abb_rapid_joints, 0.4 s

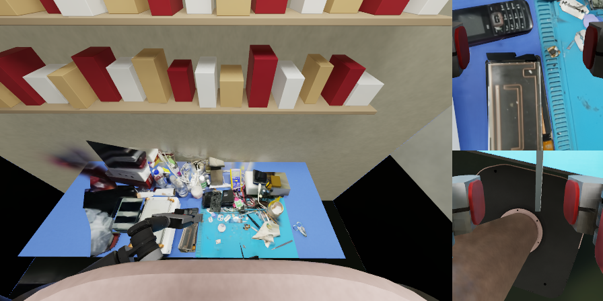R joints -126 105 -145 79 -42 -55 -131, 163 -90 24, 18 24 -95, 21 -96 -20, 75. L joints -75 -91 142 -93 26 63 -49, 377 200 99, 39 -17 -90, -17 -98 11, 106. Torso joints 294. Base. Camera 79 0 992, 66 0 -75, 0 -100 0
T_ROB_R: MoveAbsJ [-125.7,104.9,-145.4,79.0,-41.7,-54.6,-130.8], vmax, fine, tool0;
T_ROB_R: g_MoveTo 75.5;
T_ROB_L: MoveAbsJ [-74.5,-91.4,142.0,-93.5,26.1,62.9,-48.8], vmax, fine, tool0;
T_ROB_L: g_MoveTo 106.0;
Set_torso [294.0];
Set_base [0.0,0.0,0.0];

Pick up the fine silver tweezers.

T_ROB_R: MoveAbsJ [-126.2,104.4,-145.4,78.7,-42.5,-54.4,-130.8], vmax, fine, tool0;
T_ROB_R: g_MoveTo 34.5;
Set_base [-0.1,-0.1,0.0];
